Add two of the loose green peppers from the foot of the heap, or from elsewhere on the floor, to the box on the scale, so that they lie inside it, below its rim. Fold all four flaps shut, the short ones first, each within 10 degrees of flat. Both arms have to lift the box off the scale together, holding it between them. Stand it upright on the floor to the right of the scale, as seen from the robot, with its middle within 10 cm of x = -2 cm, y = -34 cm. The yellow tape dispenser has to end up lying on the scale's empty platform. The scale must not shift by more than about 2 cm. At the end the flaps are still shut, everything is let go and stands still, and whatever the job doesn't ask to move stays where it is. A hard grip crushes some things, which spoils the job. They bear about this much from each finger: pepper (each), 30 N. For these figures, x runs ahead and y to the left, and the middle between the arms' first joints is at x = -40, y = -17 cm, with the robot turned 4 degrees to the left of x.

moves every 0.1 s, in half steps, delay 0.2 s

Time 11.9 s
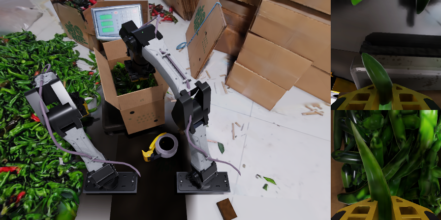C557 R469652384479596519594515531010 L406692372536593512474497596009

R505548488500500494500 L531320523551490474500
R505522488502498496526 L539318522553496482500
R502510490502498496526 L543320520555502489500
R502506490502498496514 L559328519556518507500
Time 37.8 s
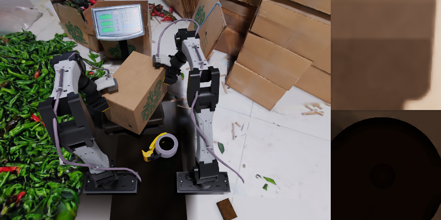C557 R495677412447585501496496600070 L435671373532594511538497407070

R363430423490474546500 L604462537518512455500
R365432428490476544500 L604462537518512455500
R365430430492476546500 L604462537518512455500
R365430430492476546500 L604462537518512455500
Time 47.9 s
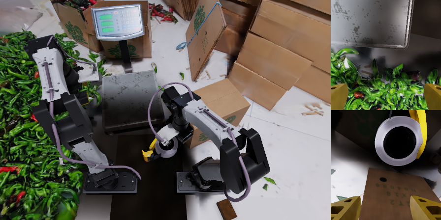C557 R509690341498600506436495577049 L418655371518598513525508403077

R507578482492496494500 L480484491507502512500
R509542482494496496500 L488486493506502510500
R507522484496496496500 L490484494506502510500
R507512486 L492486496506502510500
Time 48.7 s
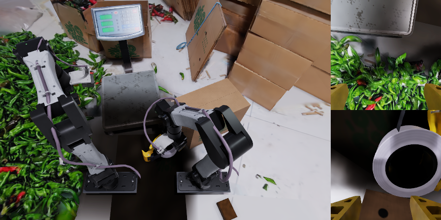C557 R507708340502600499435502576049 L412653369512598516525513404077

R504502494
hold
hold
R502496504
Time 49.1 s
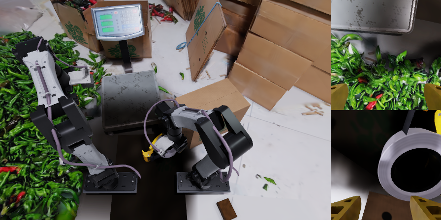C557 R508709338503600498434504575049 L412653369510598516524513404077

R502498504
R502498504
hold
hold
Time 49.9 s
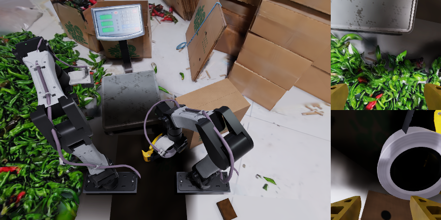C557 R508709339503600500433502575049 L412653369510598516524513404077

R503570486494500496500
R507570484492502496500
R507566486492502496500
R507556486492502496500
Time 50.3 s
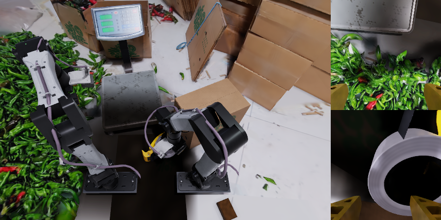C557 R506717339501600503433499574049 L412653369510598516524514404077

R507550486492502496500
R507532488494502496460
R507518488494502496460
R504510490494502498481
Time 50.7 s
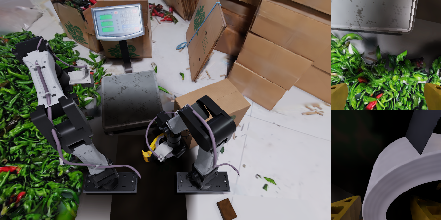C557 R507725339502600502433500574039 L412653369510598516524514404077

R502510492494504500484
R502510492496504500484
R502510492494504498484
R504490492494504498490
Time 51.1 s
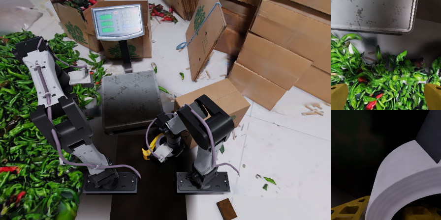C557 R507726339502600502432500574026 L412653369510598516524514404077

R502472494
R500444498
R487418515506504506490
R472418535513504513490
R466430542515504515490
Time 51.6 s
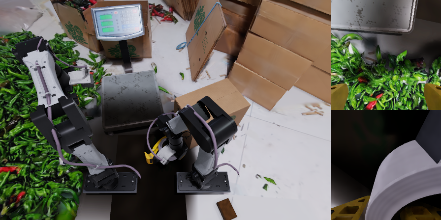C557 R511723333508599494433510573026 L412653369510598516524514404077

R472454535512504511490
R479470525508504508490
R479478525508504508490
R477478525508504508490
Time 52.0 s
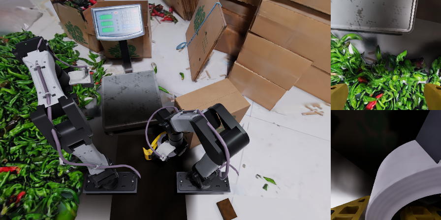C557 R510715335506600497432507573026 L412653369510598516524514404077

R477478525508504508490
R477478527508504508490
R481482523508502508490
R487488511504502506490
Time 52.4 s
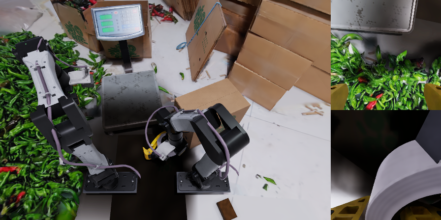C557 R510715335506600497433507574026 L412653369510598516524514404077

R494496502
R496498500
hold
hold
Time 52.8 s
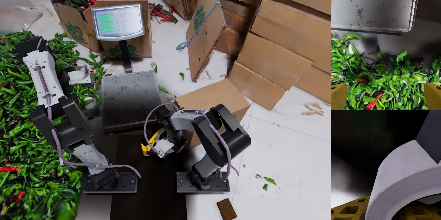C557 R507713338503600500433502574026 L412653369510598516524514404077

hold
hold
hold
hold
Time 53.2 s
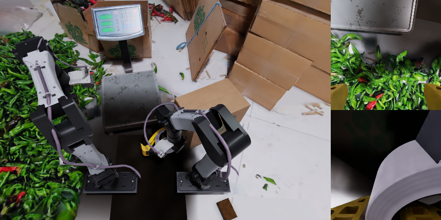C557 R507713338503600500433502574026 L412653369510598516524514404077

R491484514504494500490
R483470525508490500490
R463442554516482503490
R450420574522476503490
R439416599518478499490
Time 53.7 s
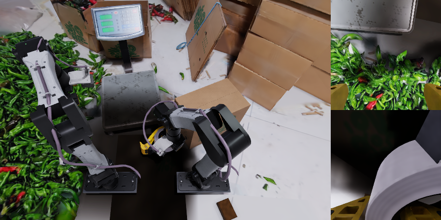C557 R505709340502600500433501574026 L412653369510598516524514404077

R437422615512484495490
R438446625501492488490
R442464631493500486490
R443482637490506490490
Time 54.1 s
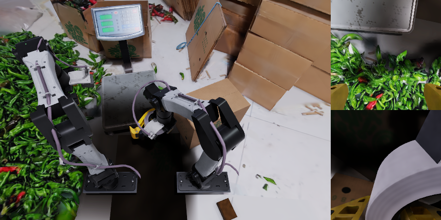C557 R496695353499600508428494569026 L412653369510598516524514404077

R445494646490510494490
R450522634494512498490
R452548620494512502490
R471566573494508502490
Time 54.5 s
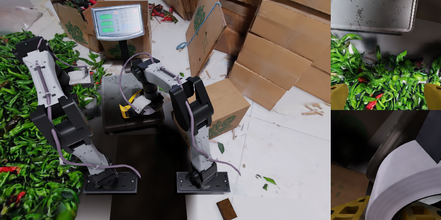C557 R484688376504600502429501570026 L412653369510598516524513404077

R486574537494506500490
R499566512494502498490
R502560506
R506560498
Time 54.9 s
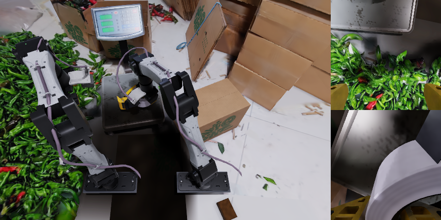C557 R478695391503600500432502573026 L412653369510598516524513404077

R510566490492502496490
R515562485490502494490
R515552485490502494490
R515542487490502494523
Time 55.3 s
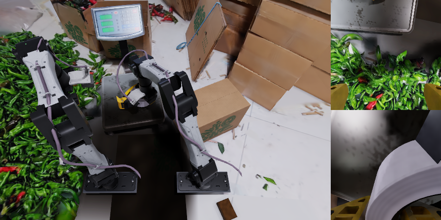C557 R476699393501600503432498574026 L412653369510598516524513404077

R512538491492502496523
R514536491492502496516
R517536487490502494500
R517532489490500492500
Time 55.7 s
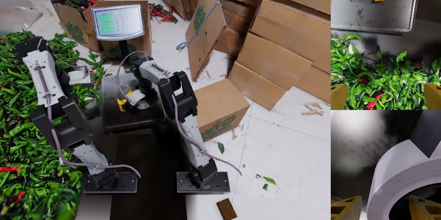C557 R476701393500600503432498574047 L412653369510598516524513404077

R510526490494500494500
R506516496
R504504498
R504484498
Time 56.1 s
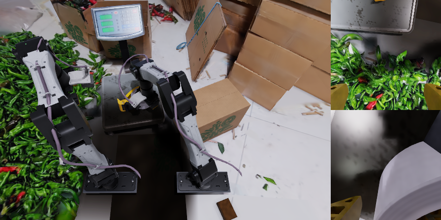C557 R477704392502600499433502574047 L412653369510598516524513404077

R504466500
R502434502
R500404508
R504384498510500502500
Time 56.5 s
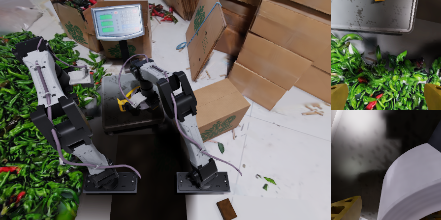C557 R478703390503600497433505574048 L412653369510598516524513404077

R513378483512500507500
R521372469514500507500
R526360463516500507500
R519384471514500507500
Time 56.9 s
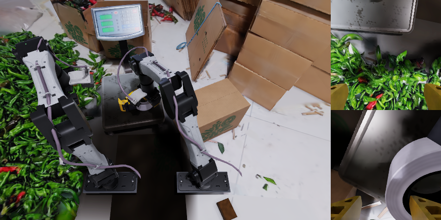C557 R480693387506600493433509574048 L412653369510598516524513404077

R515418479512500505500
R508450490510500504500
R504462496508500504500
R504464496508500502500
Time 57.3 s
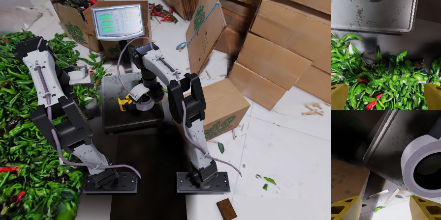C557 R483679382504600496433506574048 L412653369510598516524513404077

R504464498508500502500
R502464500510500504500
R502464500510500504500
R502468500510500504500
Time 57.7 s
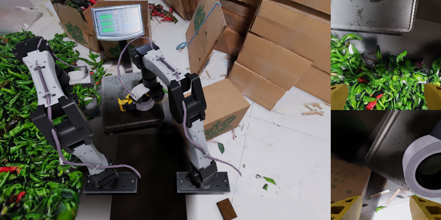C557 R484679381504600495433506574048 L412653369510598516524513404077

R500478500506500502500
R500492500
hold
hold
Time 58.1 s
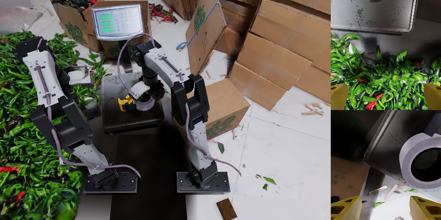C557 R484674381502600500433502574048 L412653369510598516524513404077

hold
hold
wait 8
R500504502
R500504502
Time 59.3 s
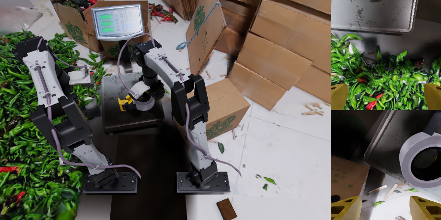C557 R484674381502600500433502574048 L412653369510598516524513404077

R500504500
R500506500
R500506500
R500506500
R500504500
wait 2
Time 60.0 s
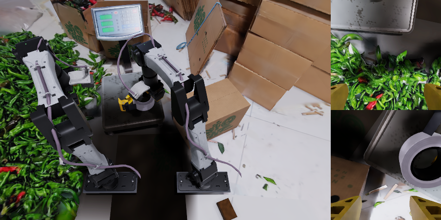C557 R484674382502600500433502574048 L412653369510598516524513404077

hold
hold
hold
hold
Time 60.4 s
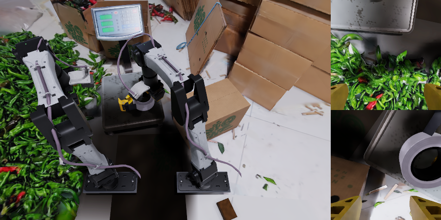C557 R484674382503600500433502574048 L412653369510598516524513404077

hold
hold
hold
hold
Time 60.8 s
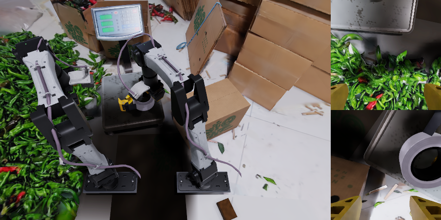C557 R484674382503600500433502574048 L412653369510598516524513404077

done
